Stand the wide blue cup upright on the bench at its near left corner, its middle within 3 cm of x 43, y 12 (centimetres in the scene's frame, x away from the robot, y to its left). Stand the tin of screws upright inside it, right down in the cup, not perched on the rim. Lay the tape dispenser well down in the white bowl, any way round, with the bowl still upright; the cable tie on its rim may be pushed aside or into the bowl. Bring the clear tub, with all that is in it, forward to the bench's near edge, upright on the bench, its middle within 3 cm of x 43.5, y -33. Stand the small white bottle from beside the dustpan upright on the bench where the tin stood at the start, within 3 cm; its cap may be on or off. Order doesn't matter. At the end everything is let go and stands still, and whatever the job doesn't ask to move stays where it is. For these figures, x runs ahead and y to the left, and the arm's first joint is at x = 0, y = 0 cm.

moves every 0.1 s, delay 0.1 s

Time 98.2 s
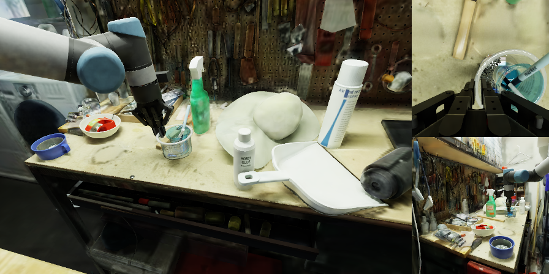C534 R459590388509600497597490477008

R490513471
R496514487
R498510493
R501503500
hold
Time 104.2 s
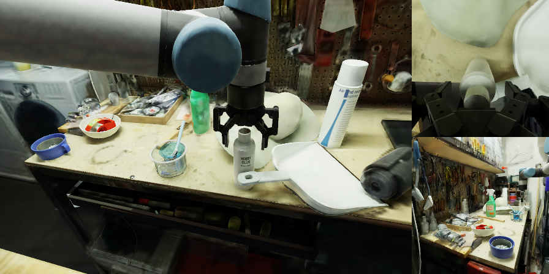C534 R518581355500600500597500476076

R500503500
hold
hold
hold
R500500500500500500460
R500500500500500500460
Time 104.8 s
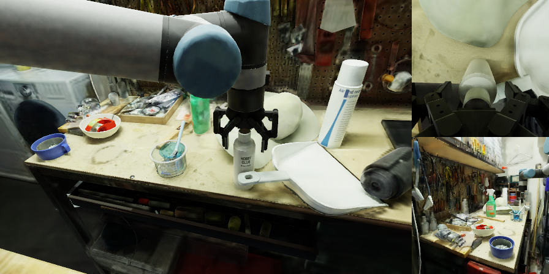C534 R518583355500600500597500476075

R500500500500500500460
R500500500500500500460
R500500500500500500460
R500500500500500500460
R500500500500500500460
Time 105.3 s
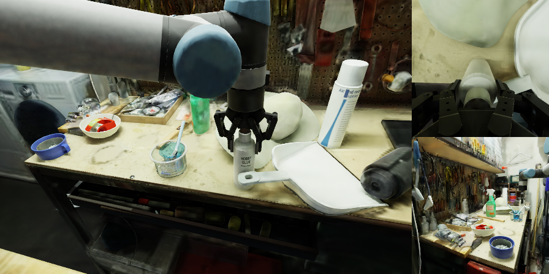C534 R518583355500600500597500476048

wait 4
R500494500
R500487500
R500468500
R500451500
R493433505
R486425511
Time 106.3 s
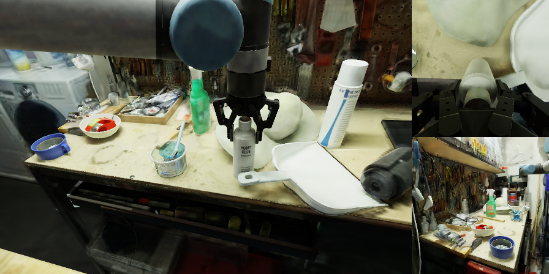C534 R518572355499600500597501476049

R469430523
R457440531
R443458540
R439468543
R435482545
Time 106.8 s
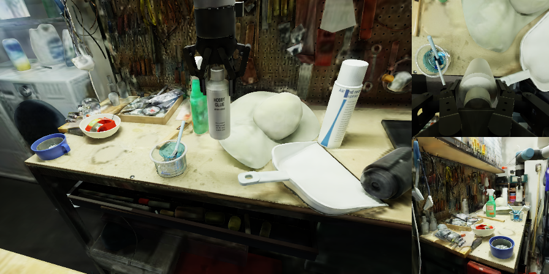C534 R501548367500600500597500476049

R434489545
R433496545
R433499545
R434504545
R434507545
